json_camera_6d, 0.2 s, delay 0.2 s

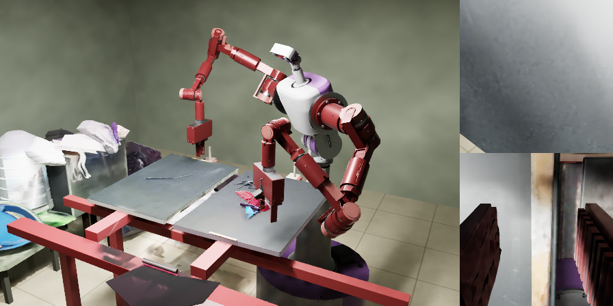R -148 1 2248, 0 94 34, 50 -29 82, 27. L 132 207 1567, 2 93 36, -34 -33 88, 92. Camera 810, 0 -94 -34
{"right": {"position": [-0.148, 0.001, 2.248], "rotation": [-0.869, -0.170, 0.465, 0.495, -0.291, 0.818], "gripper": 0.027}, "left": {"position": [0.132, 0.207, 1.567], "rotation": [-0.941, 0.133, -0.310, -0.337, -0.330, 0.882], "gripper": 0.092}}

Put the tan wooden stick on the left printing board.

{"right": {"position": [-0.141, 0.018, 2.249], "rotation": [-0.865, -0.173, 0.471, 0.502, -0.290, 0.815], "gripper": 0.027}, "left": {"position": [0.134, 0.208, 1.567], "rotation": [-0.942, 0.134, -0.308, -0.336, -0.329, 0.883], "gripper": 0.092}}
